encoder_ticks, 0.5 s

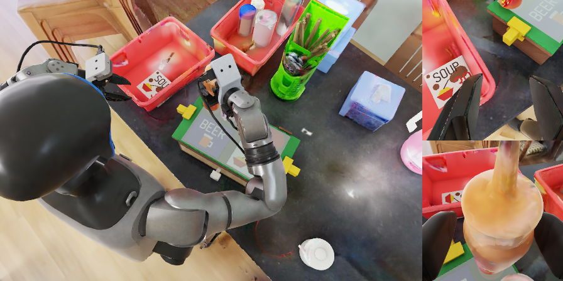R joints -51 -49 20 -16 55 53 19, 339 -33 228, 50 76 -42, 83 -56 -2, 63. L joints 9 74 22 -35 -55 42 -39, 228 155 200, 44 -65 -62, -82 -57 2, 40. Camera -4 -202 809, 31 15 -94, 43 -90 -1
1467,1488,2274,1864,2670,2648,2268,63,2150,2887,2299,1654,1424,2526,1610,40

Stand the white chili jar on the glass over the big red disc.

1551,1373,2158,1768,2751,2669,2291,64,2150,2887,2299,1654,1424,2526,1610,40
